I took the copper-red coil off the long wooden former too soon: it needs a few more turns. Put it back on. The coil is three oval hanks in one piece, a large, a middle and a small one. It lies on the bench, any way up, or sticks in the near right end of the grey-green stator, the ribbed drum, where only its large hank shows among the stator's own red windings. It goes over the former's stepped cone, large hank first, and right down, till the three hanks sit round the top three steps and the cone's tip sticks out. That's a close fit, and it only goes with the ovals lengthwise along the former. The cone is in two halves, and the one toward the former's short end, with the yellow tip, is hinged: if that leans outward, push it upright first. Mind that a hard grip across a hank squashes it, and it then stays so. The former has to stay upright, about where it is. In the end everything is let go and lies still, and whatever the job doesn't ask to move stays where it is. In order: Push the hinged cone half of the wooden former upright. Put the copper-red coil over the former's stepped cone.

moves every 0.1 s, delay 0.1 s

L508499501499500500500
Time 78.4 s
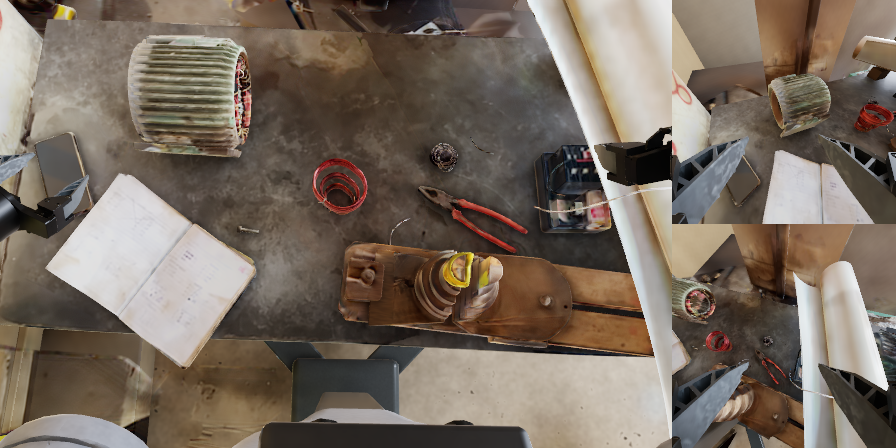C575 R580635313485584553597501525082e622576208 L408667317533559573592498460083e402621194

L517498502498500501500
L537495504496500502500
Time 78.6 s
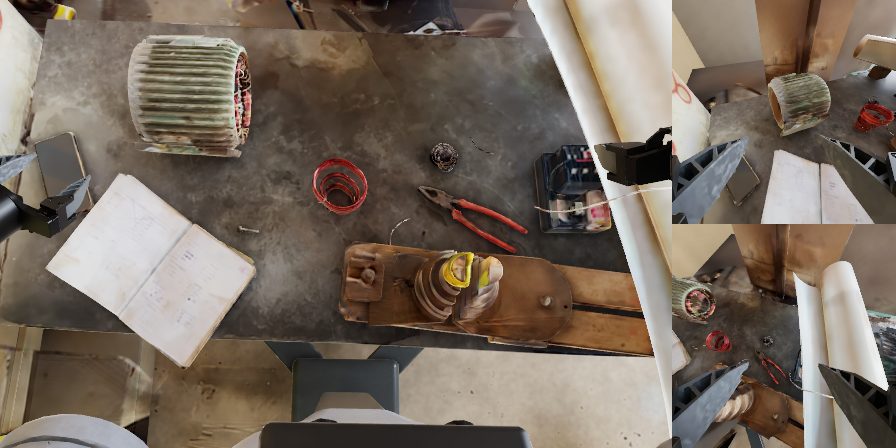C575 R580635313485584553597501525082e622576208 L410667317532561573592498461083e402621195

L551494506493500503500
L562491508493501503500
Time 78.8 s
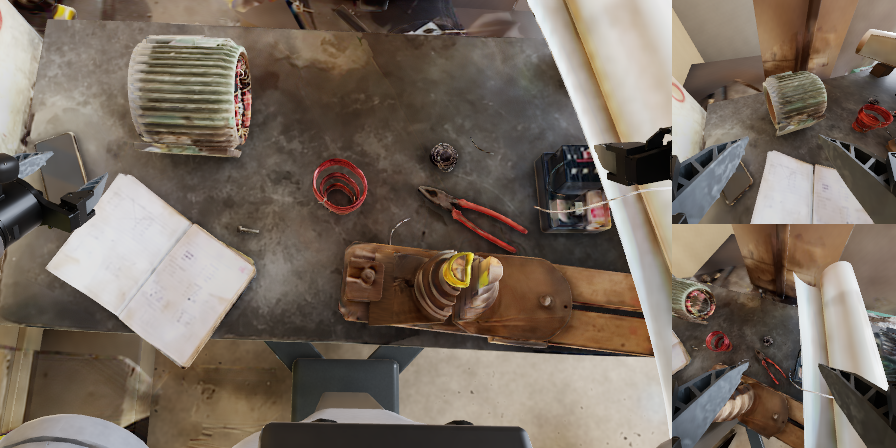C575 R580635313485584553597501525082e622576208 L417667318530565570593498462083e402622196

L564489509494501503500
L560489508495501502500
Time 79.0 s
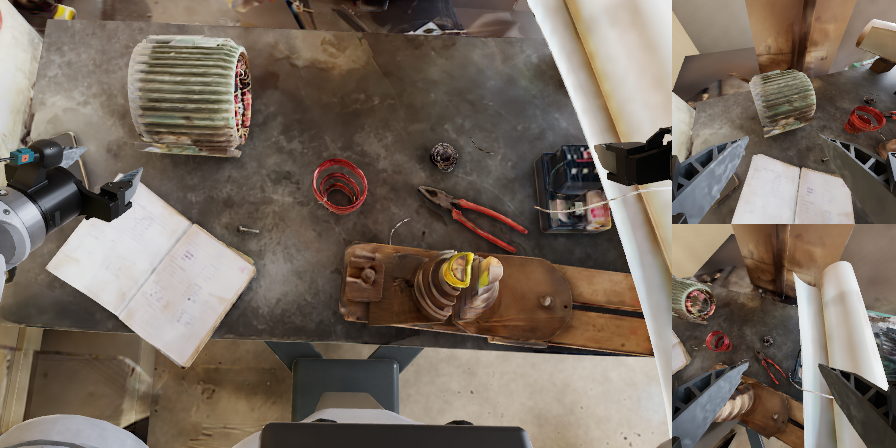C575 R580635313485584553597501525082e622576208 L429666319527570566593498463083e402625200

L554489508496502502500e487501539
L550490507496501501500e475482544
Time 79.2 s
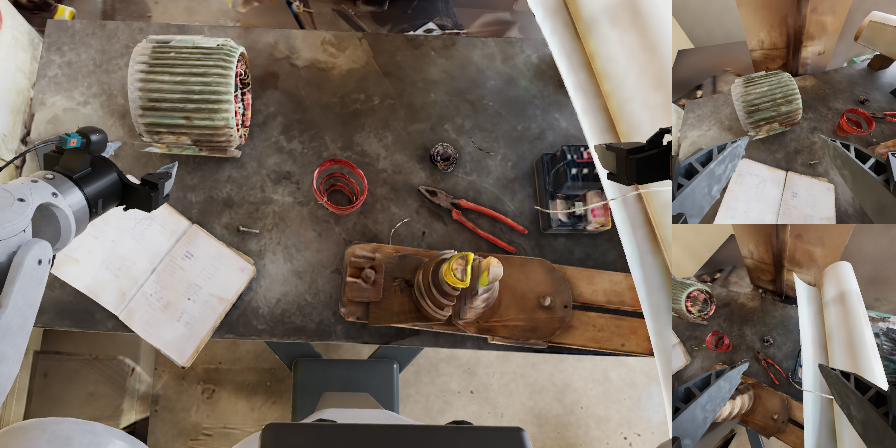C575 R580635313485584553597501525082e622576208 L440664321526573563593498464083e401629207

L545494503494502504500
L544494502495502504500
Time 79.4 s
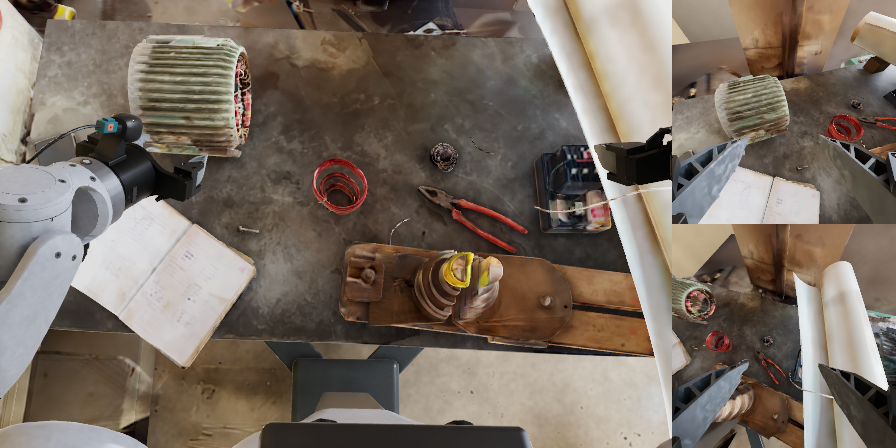C575 R580635313485584553597501525082e622576208 L450663322525576560593497465083e397626216

L544492504496501503500e499501553
L545492500496501503500e507507552
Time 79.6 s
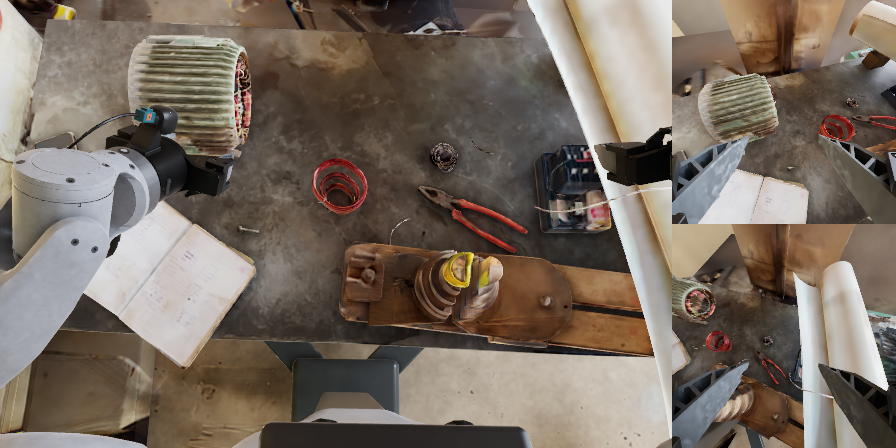C575 R580635313485584553597501525082e622576208 L459663322523579556594498465083e396626226

L545490497496502503500
L552490490496502501500
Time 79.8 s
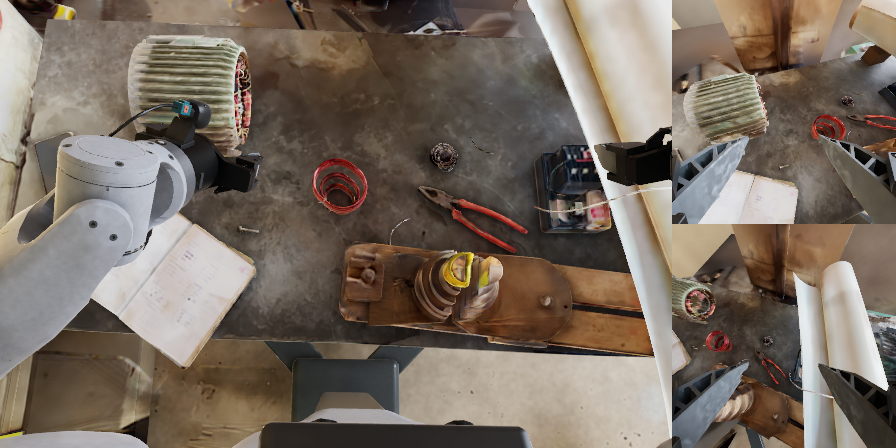C575 R580635313485584553597501525082e622576208 L467662321520582553594499465083e397628237

L554490487496501501500e525507556
L555491481495501502500e515478566
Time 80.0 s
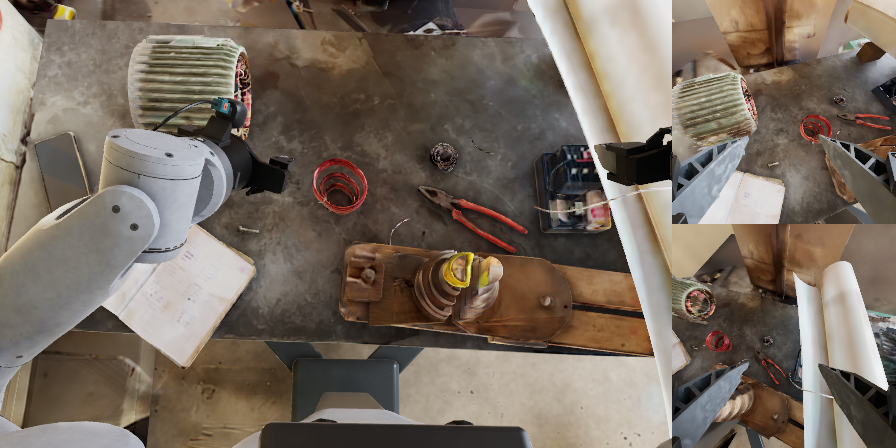C575 R580635313485584553597501525082e622576208 L477661319519585549594498466083e402630247

L550491480496501503500
L543491481497502504500
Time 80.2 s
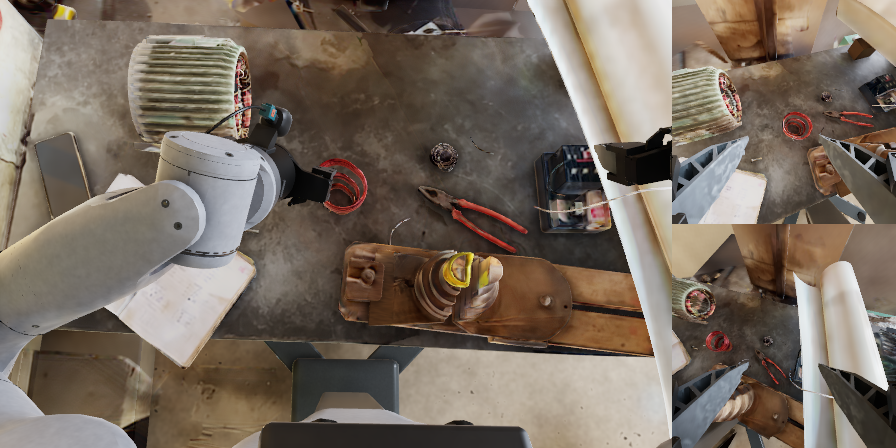C575 R580635313485584553597501525082e622576208 L488660314519587545594497467083e405625261

L540492481497502504500e526442562
L544492478497501504500
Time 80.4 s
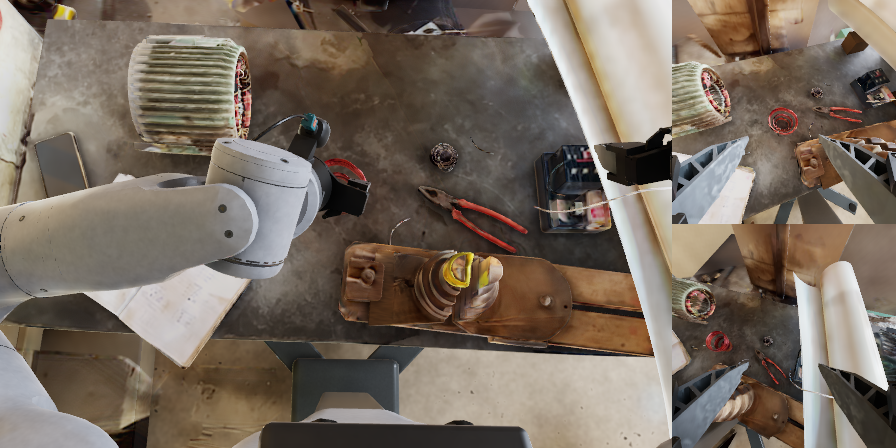C575 R580635313485584553597501525082e622576208 L497659309518589541594497467083e410615274

L550491475497501504500
L553491472496502504500e568450545
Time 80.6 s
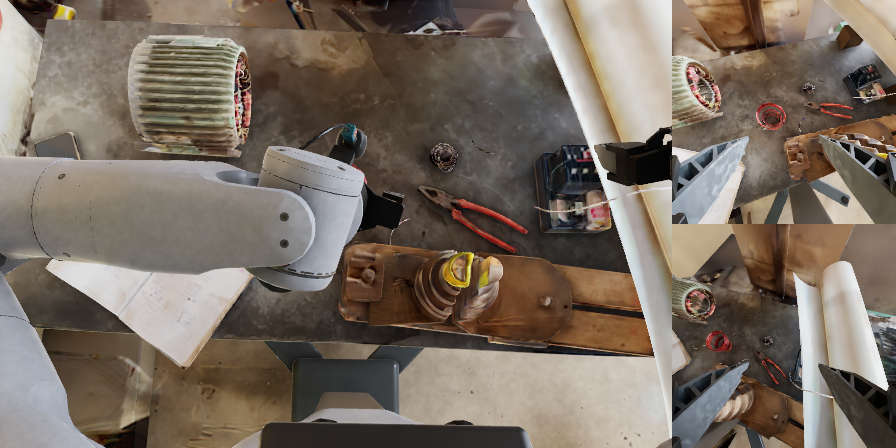C575 R580635313485584553597501525082e622576208 L506658303515591538595497468083e419604285

L554492472496502504500
L554493473496501503500
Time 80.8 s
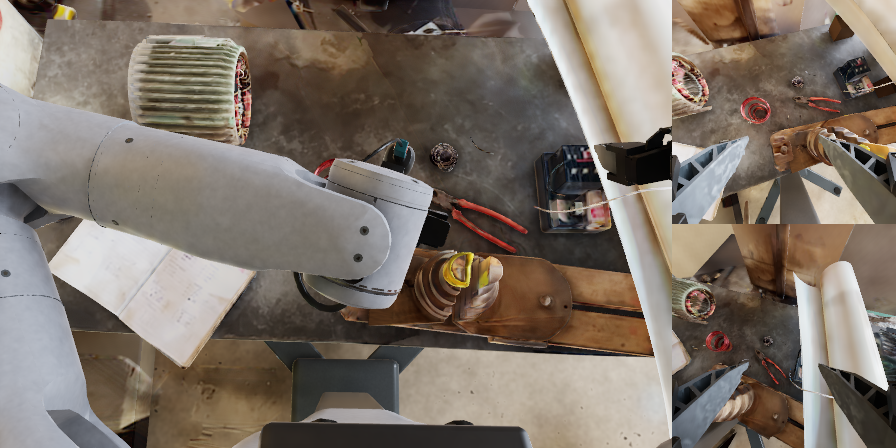C575 R580635313485584553597501525082e622576208 L517656297513593534595498468083e432596294

L553494470495501503500e569474512
L545494475496501503500e559476504
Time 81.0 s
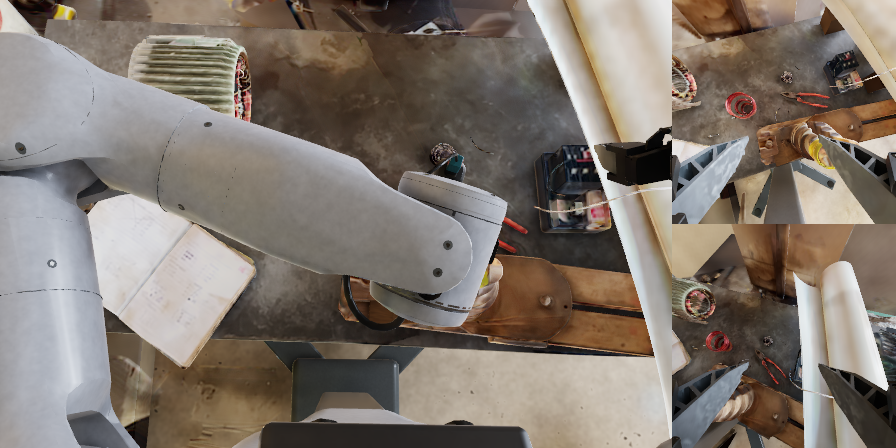C575 R580635313485584553597501525082e622576208 L528655291511595529595499468083e446591298

L539494480497501502500
L527497486
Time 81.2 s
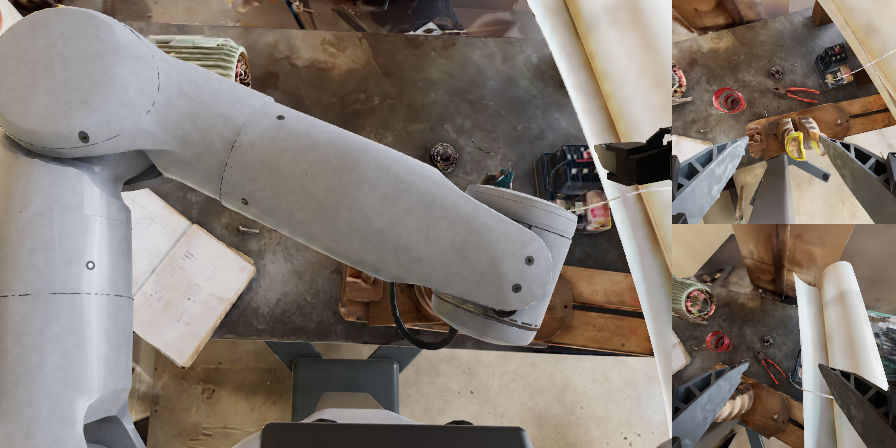C575 R580635313485584553597501525082e622576208 L537654286509596526595500467083e457587299

L517498491499500501500e521484497
L507499496e510484498
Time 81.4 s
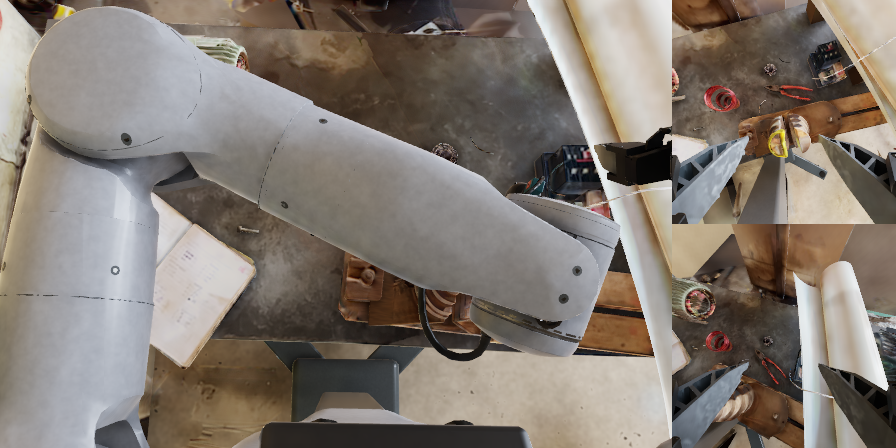C575 R580635313485584553597501525082e622576208 L542654283509597525594500467083e463586298

L502498502
hold
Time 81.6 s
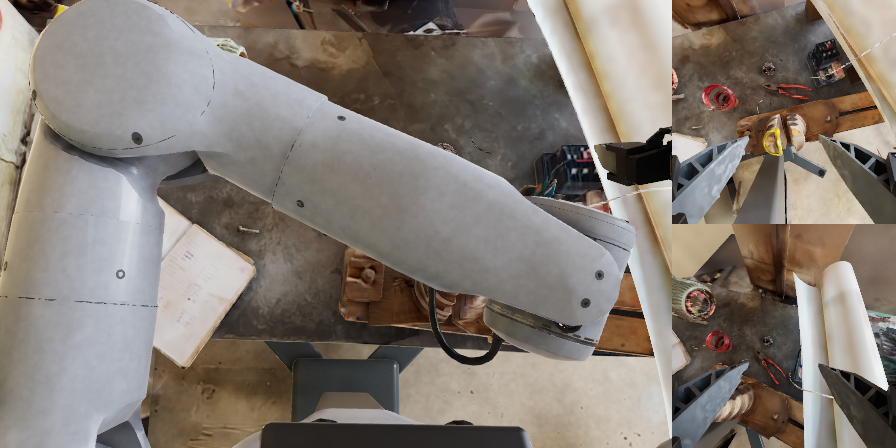C575 R580635313485584553597501525082e622576208 L543653283508597525594500467083e465583298

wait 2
L500505500
L500509499
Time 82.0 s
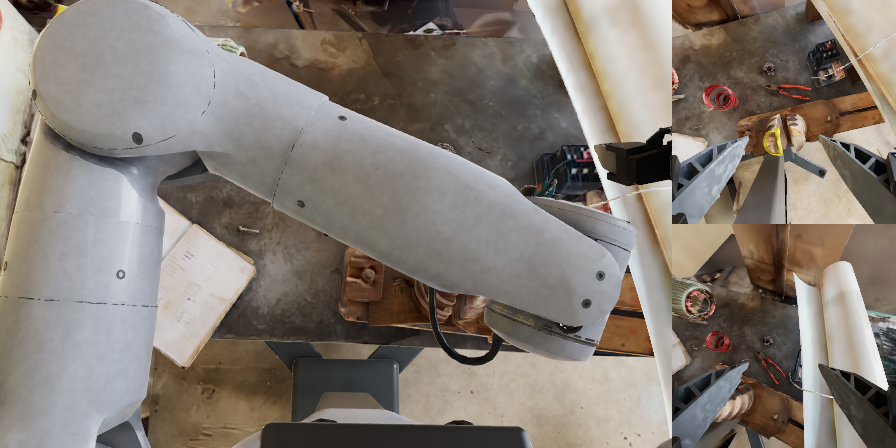C575 R580635313485584553597501525082e622576208 L543654283508596525595501467083e466583298

L500517499
L501523498e502502500
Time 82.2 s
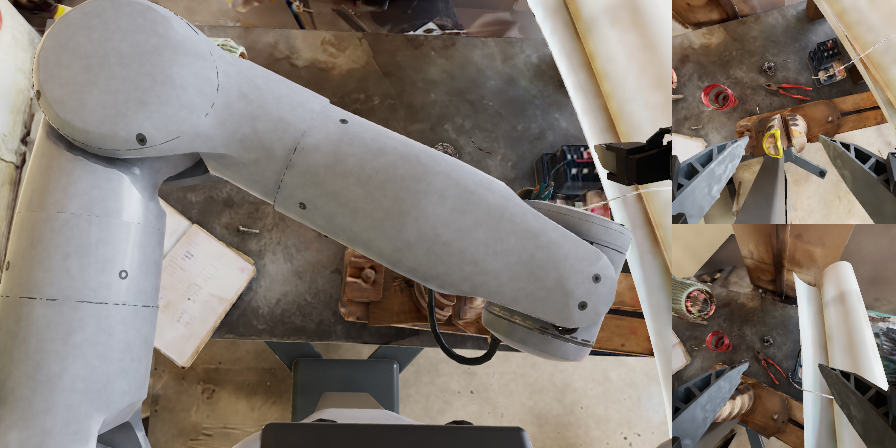C575 R580635313485584553597501525082e622576208 L543656283508596525595501467083e466583298

L499525498e503502500
L498522500
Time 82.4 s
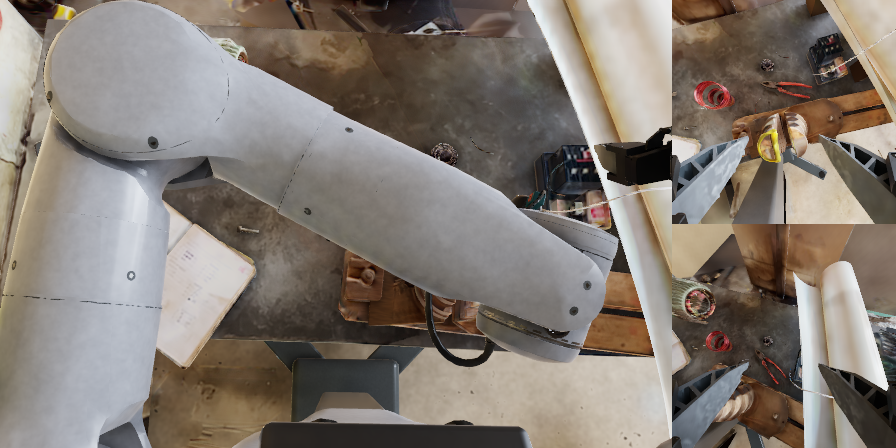C575 R580635313485584553597501525082e622576208 L543661283508596525595500467083e467584298

L499518500
L500516499
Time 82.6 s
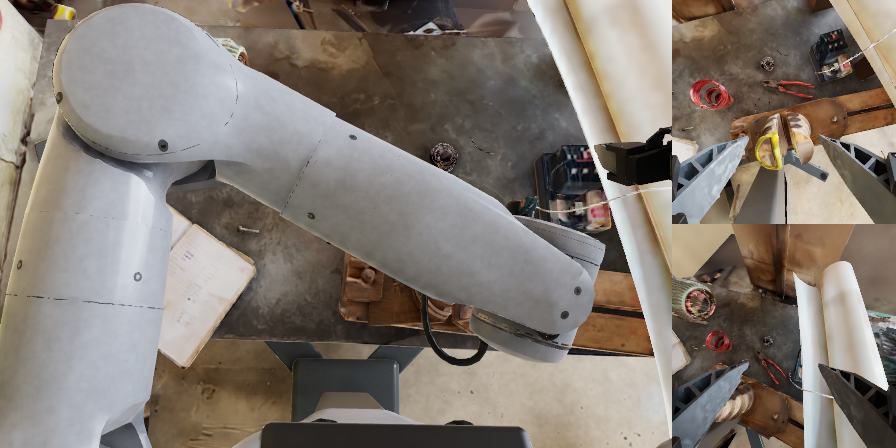C575 R580635313485584553597501525082e622576208 L543665283508596525595501467083e467585298

L500511499
L500507499
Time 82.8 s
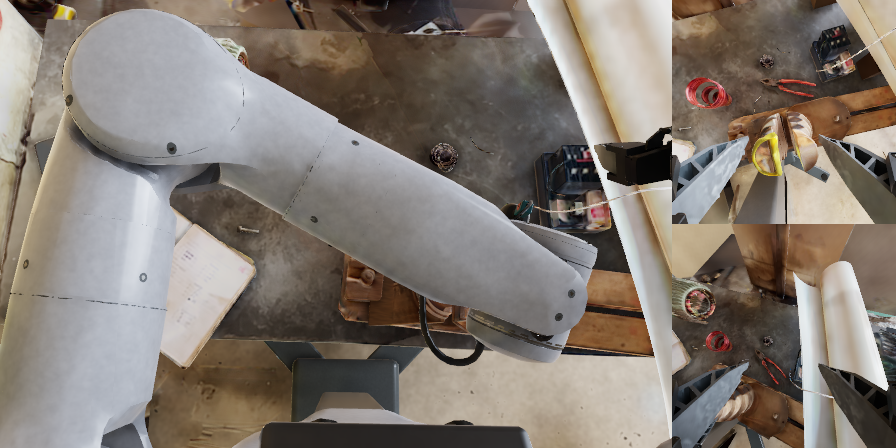C575 R580635313485584553597501525082e622576208 L543668283508596525595501467083e468586298

L501503499499500499482
L501501499499500499482
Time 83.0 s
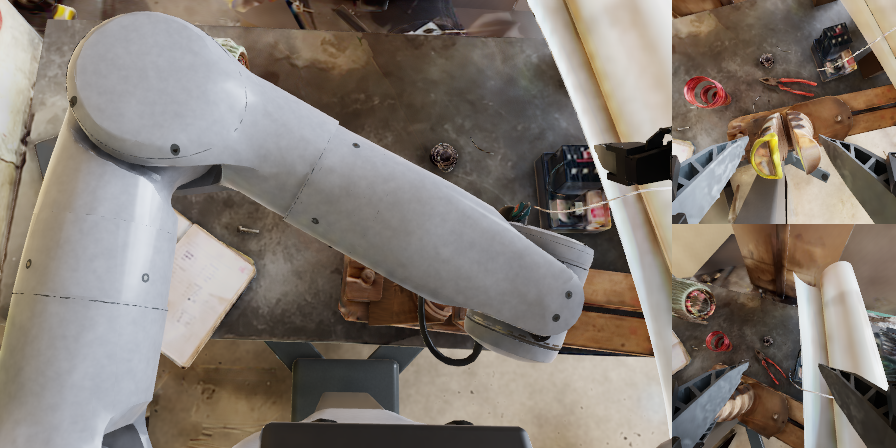C575 R580635313485584553597501525082e622576208 L543669283508597525595501467079e468587298

L500500500500500500491e500496500
Le501496500
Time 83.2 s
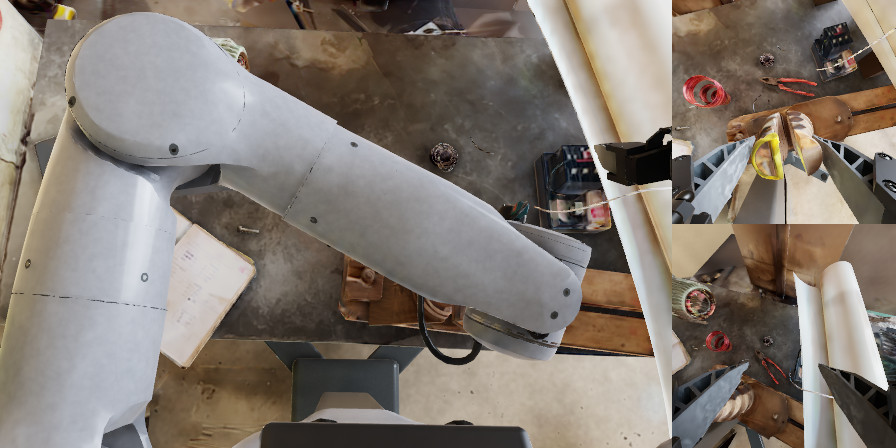C575 R580635313485584553597501525082e622576208 L543669283508597525595500468067e467587298

hold
hold
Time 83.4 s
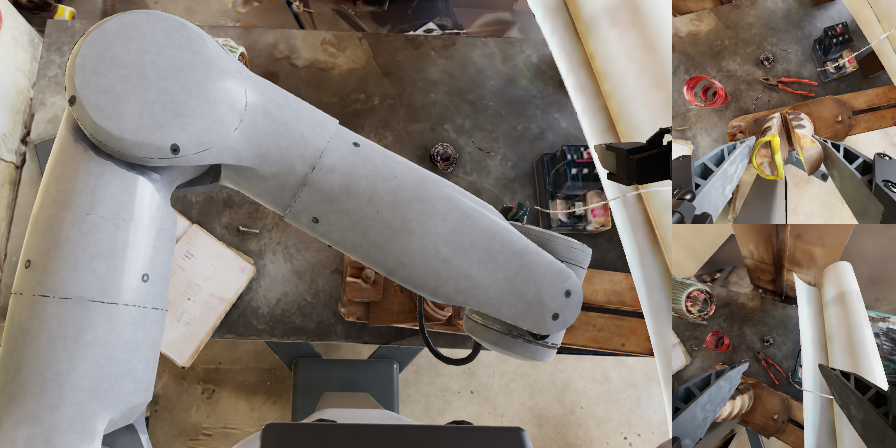C575 R580635313485584553597501525082e622576208 L542669283508597525595501468067e468586298

L501500499500500499492
L501500499500500499492
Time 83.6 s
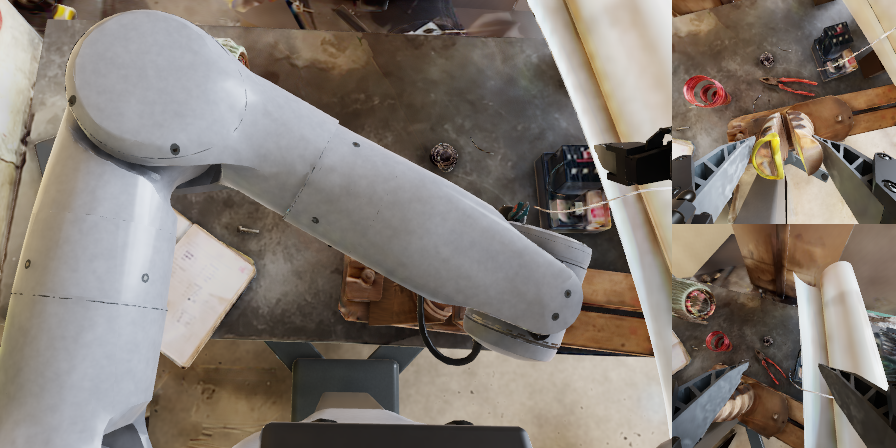C575 R580635313485584553597501525082e622576208 L543669283508597525595501468065e468586298

L501500499499500500495
hold
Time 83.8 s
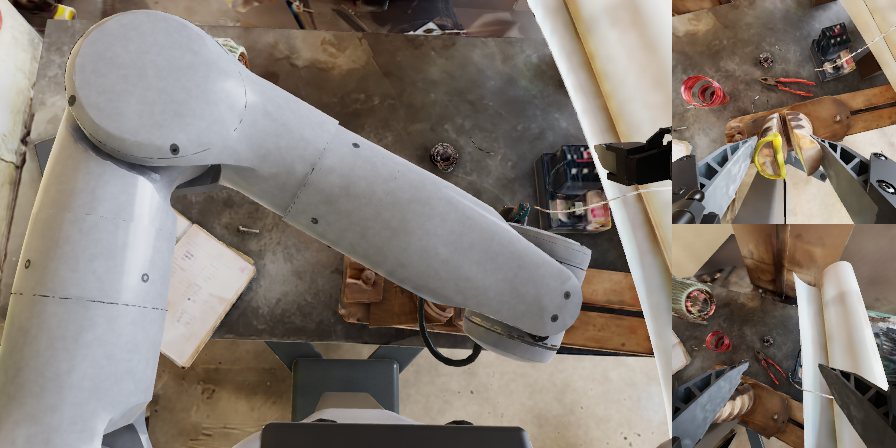C575 R580635313485584553597501525082e622576208 L543669283509597525595500467062e468586298

hold
hold
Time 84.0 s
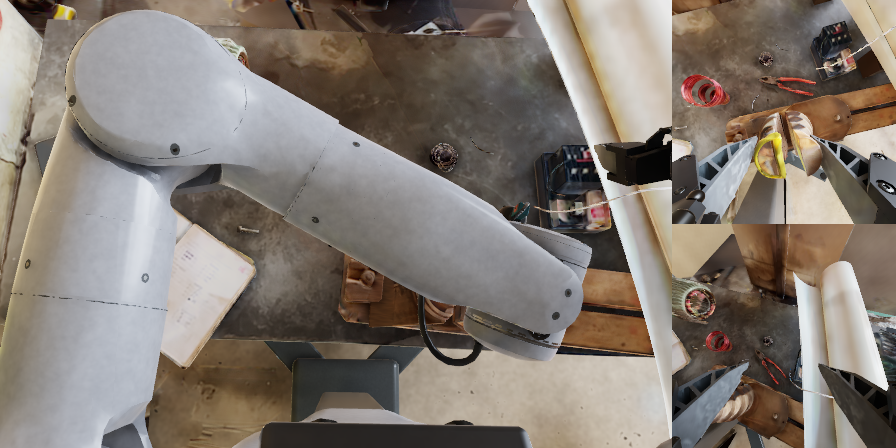C575 R580635313485584553597501525082e622576208 L543669283508597524595500468062e468586298

L501500500500500500491
L502500500500500500491
L503500500500500500488
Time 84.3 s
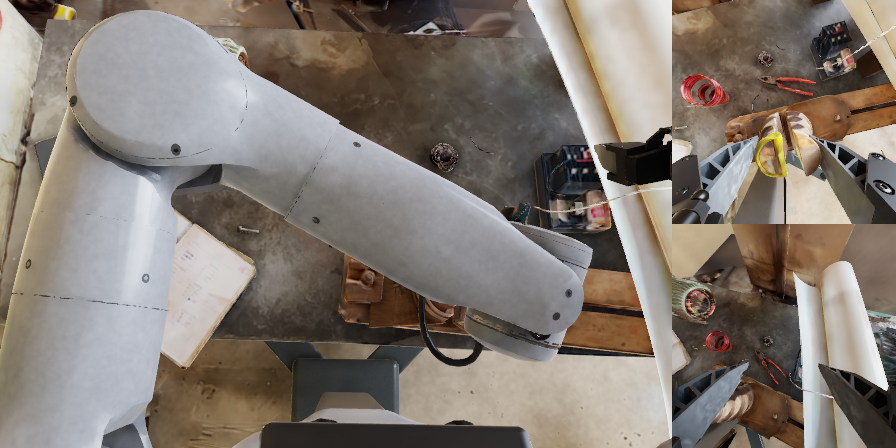C575 R580635313485584553597501525082e622576208 L543669282508597524595500467059e468586298

L504499499500500500490
L504499499500500500487
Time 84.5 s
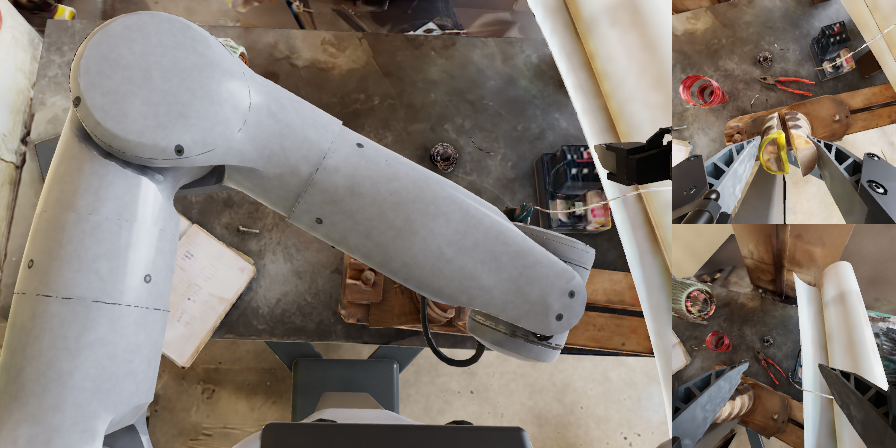C575 R580635313485584553597501525082e622576208 L544669282508597524595500467053e469586298

L504500499500500500490
L504500499500500500487
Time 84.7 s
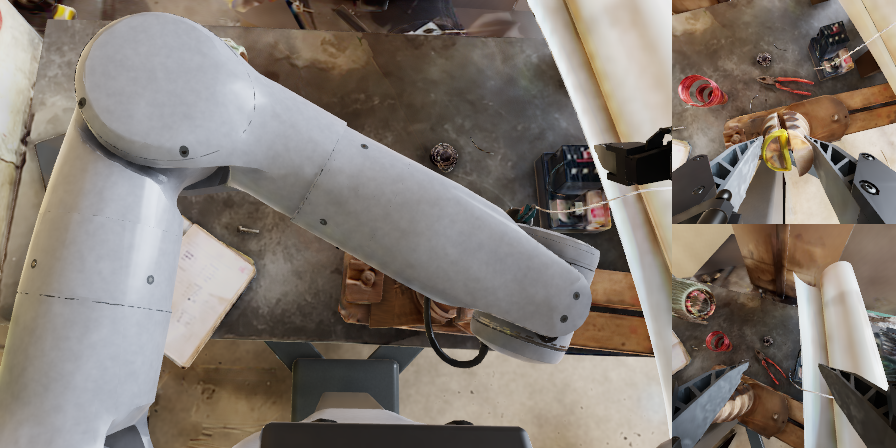C575 R580635313485584553597501525082e622576208 L545669282508597524594500467047e469586298

L504500499500500500490
L502500500500500500493
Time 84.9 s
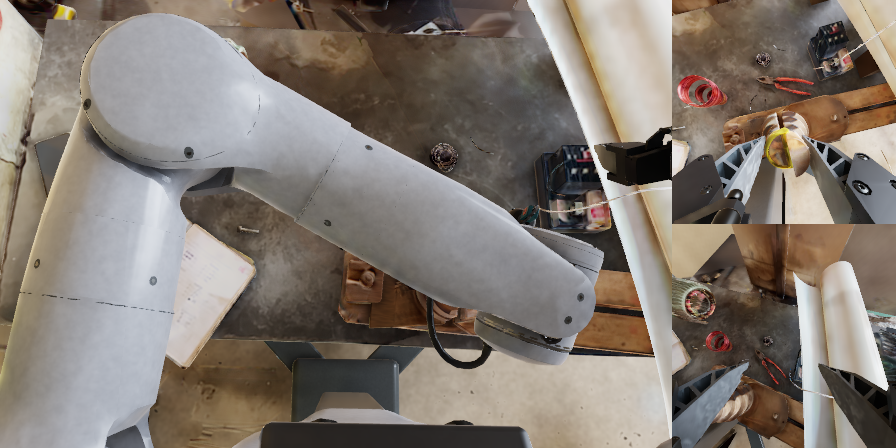C575 R580635313485584553597501525082e622576208 L545669282508597524594500467042e470587297

L501500500500499500495
hold
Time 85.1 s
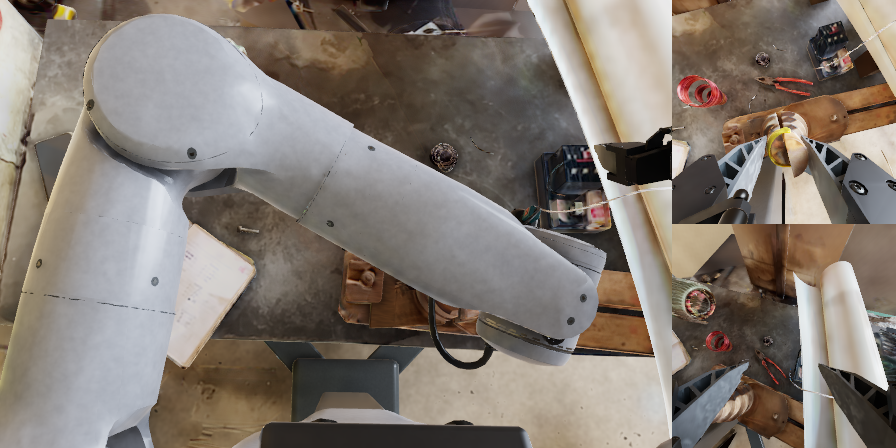C575 R580635313485584553597501525082e622576208 L545669282508597524595500467040e470587297

hold
L501500500500500500506
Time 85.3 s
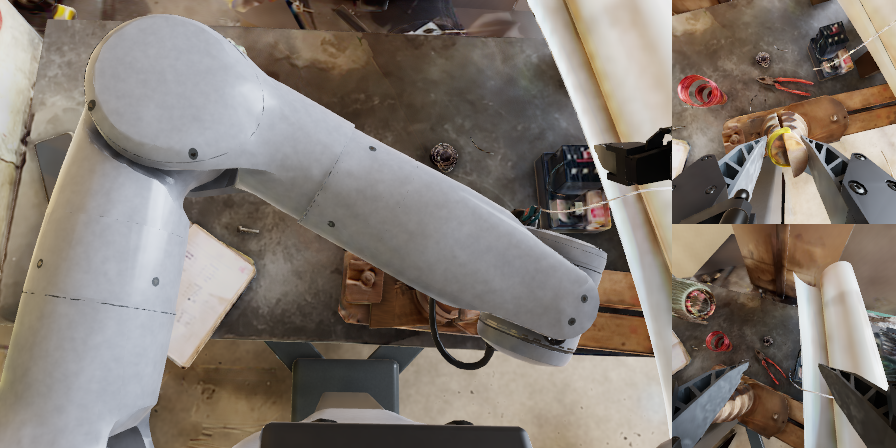C575 R580635313485584553597501525082e622576208 L545669282508597524595500468039e471587297

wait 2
L500500500500500500527
L500500500500500500527
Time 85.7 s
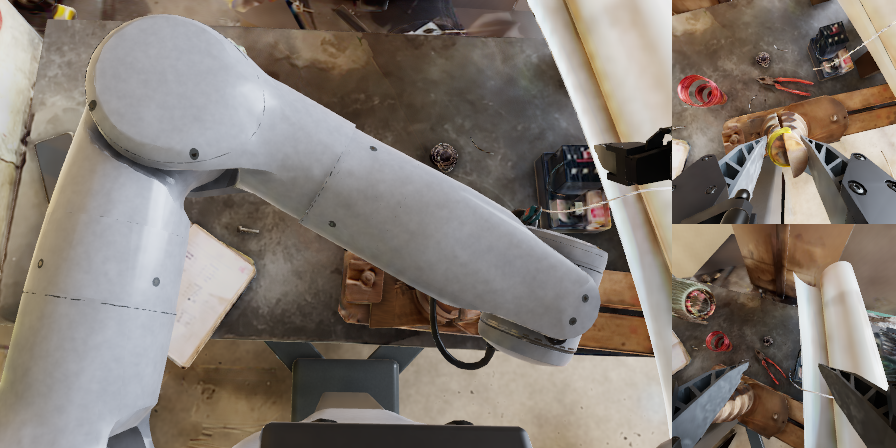C575 R580635313485584553597501525082e622576208 L546669282508597524595500468044e471587297

L499500500500500500516
hold
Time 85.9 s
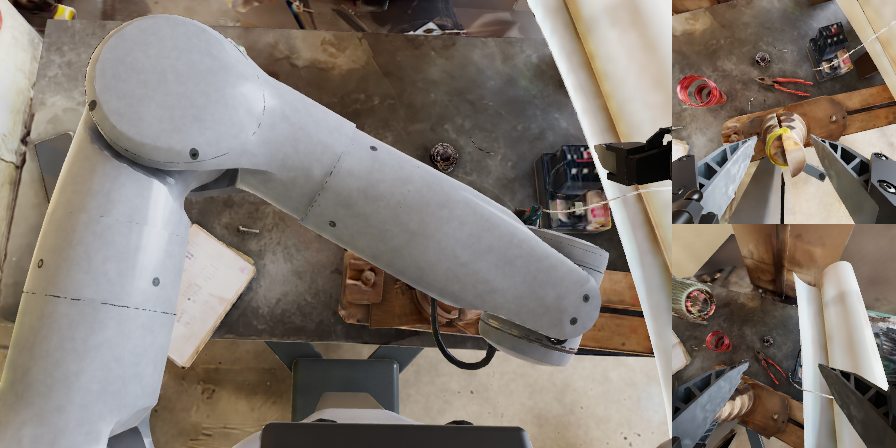C575 R580635313485584553597501525082e622576208 L546669282508597524595500468064e471587297

hold
hold
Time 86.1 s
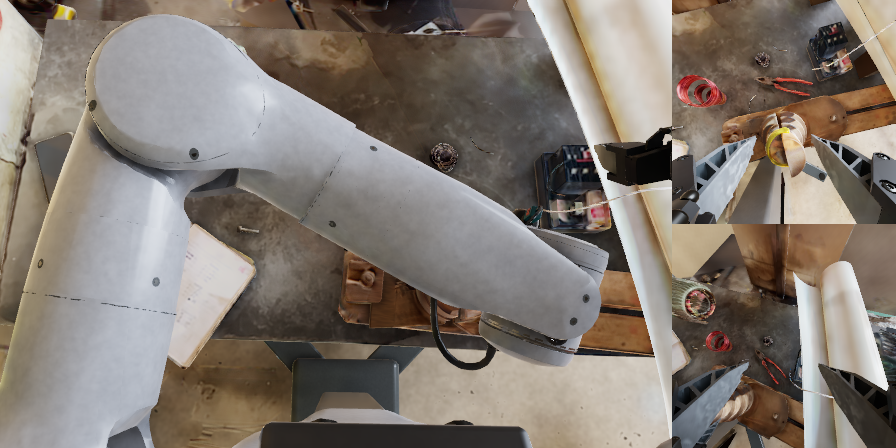C575 R580635313485584553597501525082e622576208 L546669282508597524595500468065e471586297

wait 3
L500492500
L500483500
L495470507501504499460
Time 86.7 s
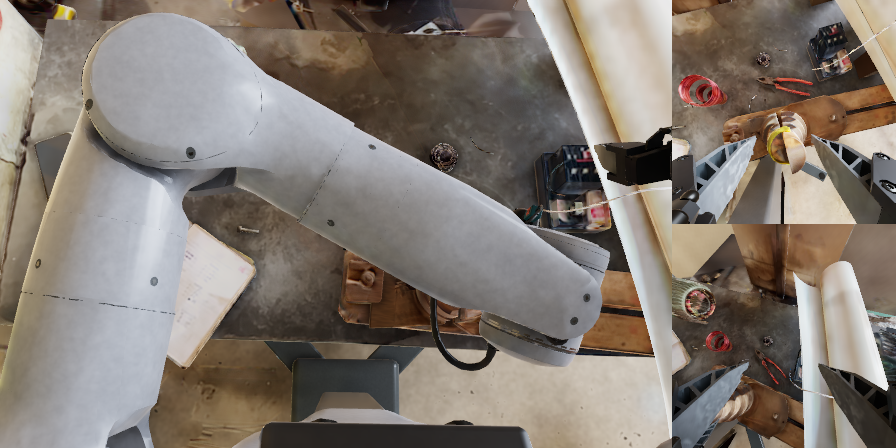C575 R580635313485584553597501525082e622576208 L546667282508597524595500468065e470586297

L490461514502508498460
L476480530504516496471
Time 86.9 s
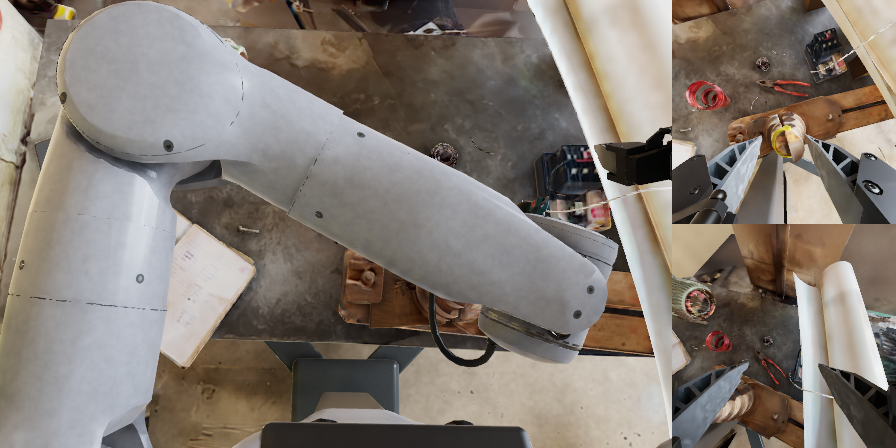C575 R580635313485584553597501525082e622576208 L544661283510597524593499463042e466583298

L465503543505523494489
L454518547504523496500
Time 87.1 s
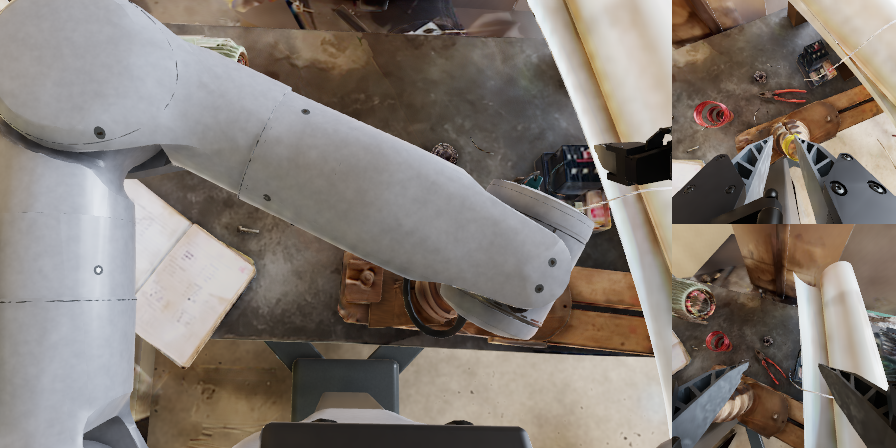C575 R580635313485584553597501525082e622576208 L540657290519595526586497449024e455580298

L454520546504522496500
L456525543503521496500
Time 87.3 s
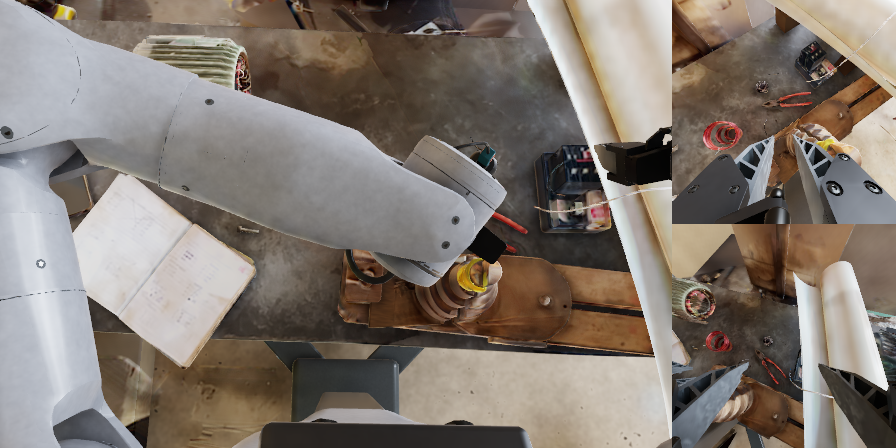C575 R580635313485584553597501525082e622576208 L532661300527593525574496433022e440581296

L457530541503521496500e440528477
L458536540503519496500e452530477
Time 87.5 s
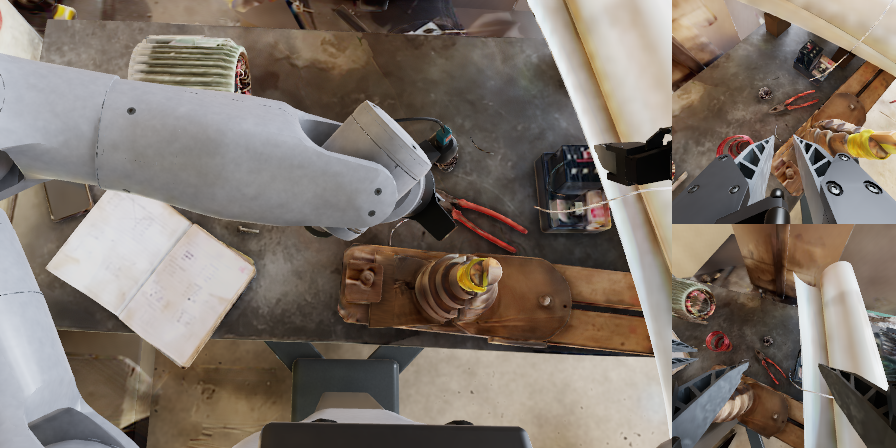C575 R580635313485584553597501525082e622576208 L524665308535591523560497420022e427584292

L459542537502518496500
L460545537502519497500
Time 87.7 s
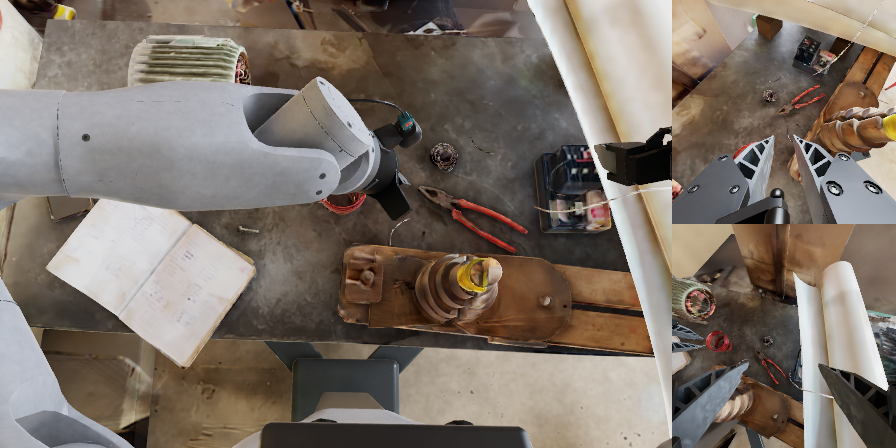C575 R580635313485584553597501525082e622576208 L518672316542588520547497412022e418590288

L460546538502519498500
L464541534502516498500
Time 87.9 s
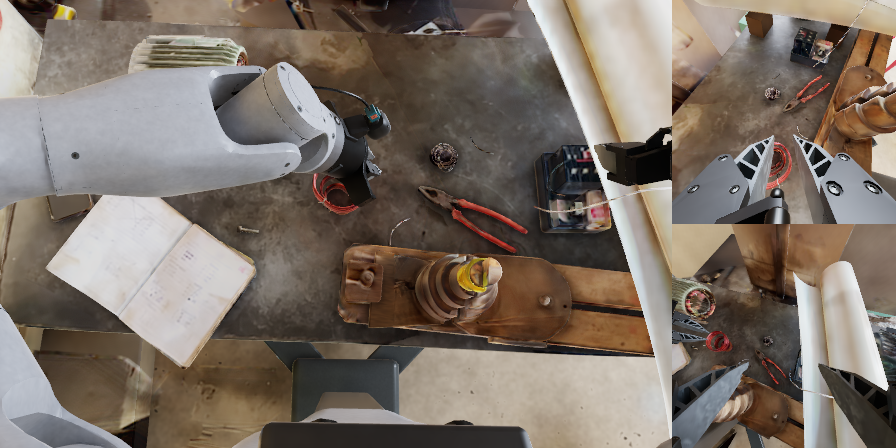C575 R580635313485584553597501525082e622576208 L511680323548586514533498406022e415592286

L469534528502512499500
L481523518502508499500
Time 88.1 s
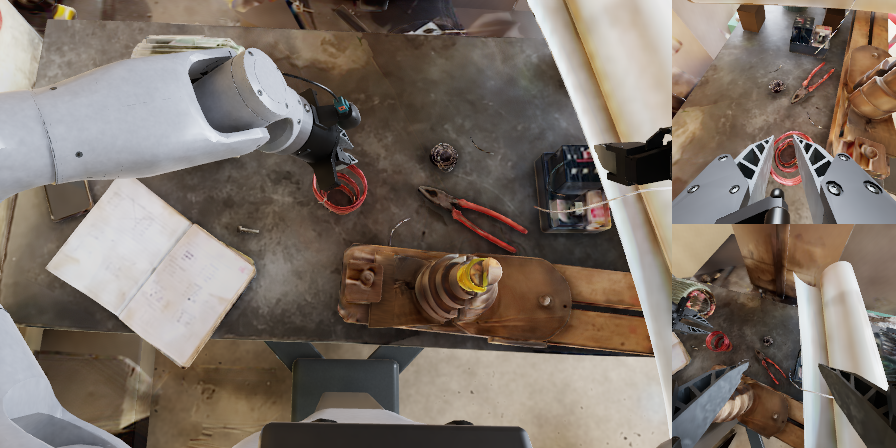C575 R580635313485584553597501525082e622576208 L504688330551585510521499402022e415593286

L488515511501505500500e503510501
L496507504
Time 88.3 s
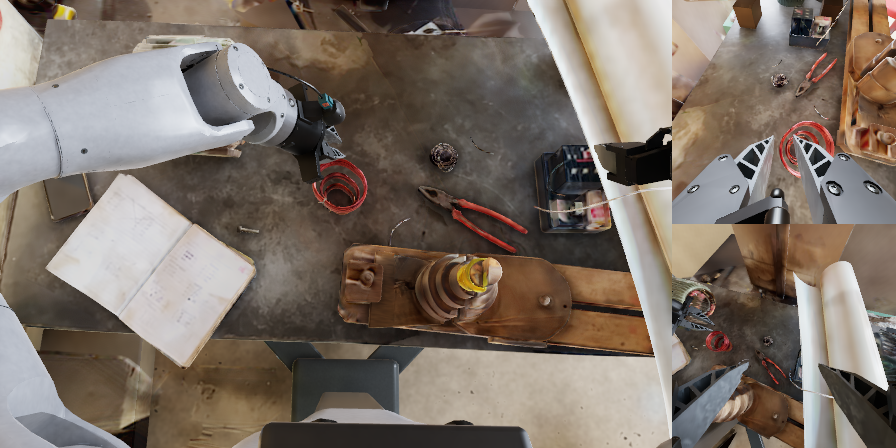C575 R580635313485584553597501525082e622576208 L500692333552585509516500401022e416594286

L500502502
hold
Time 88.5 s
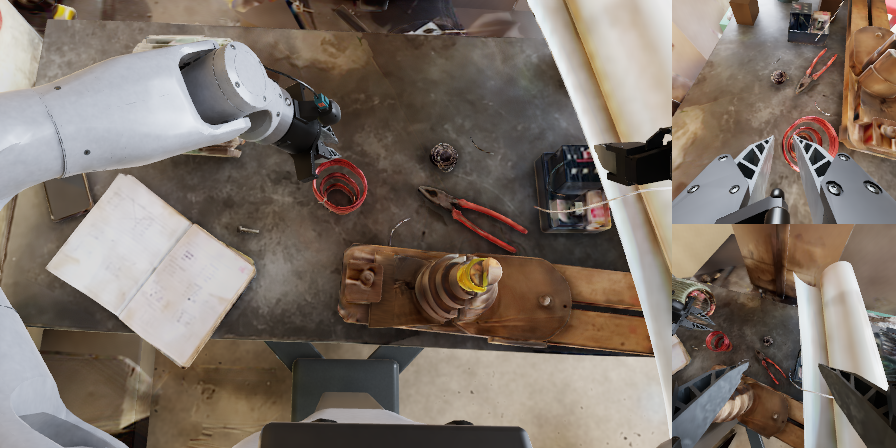C575 R580635313485584553597501525082e622576208 L500693333552585508515500401022e416595286

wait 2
L501504500
L501507501
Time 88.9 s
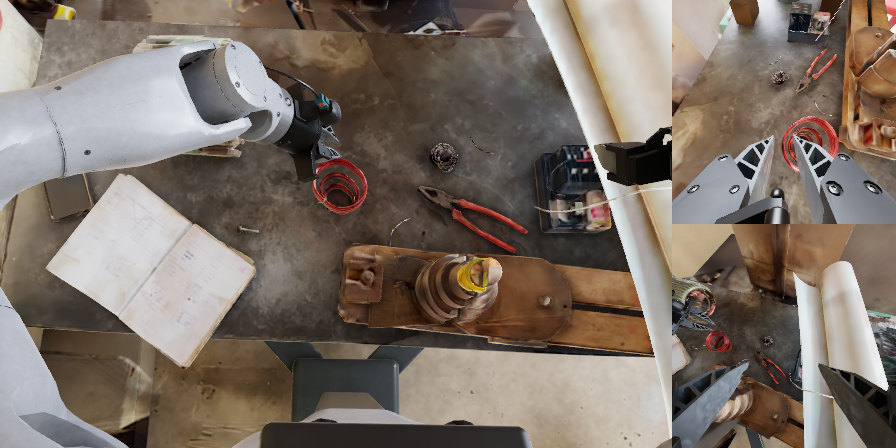C575 R580635313485584553597501525082e622576208 L500693333552585508515500401022e416595286

L501513501
L501518501
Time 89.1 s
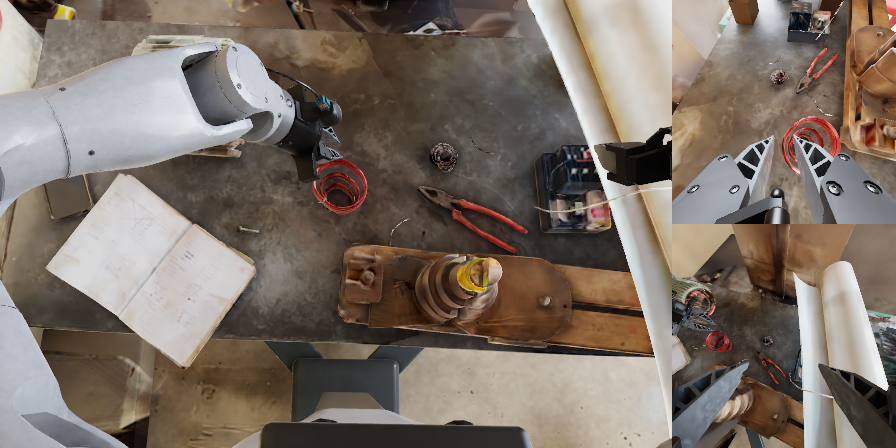C575 R580635313485584553597501525082e622576208 L500694334553585508515500401022e417596287

L500519499
L499517499
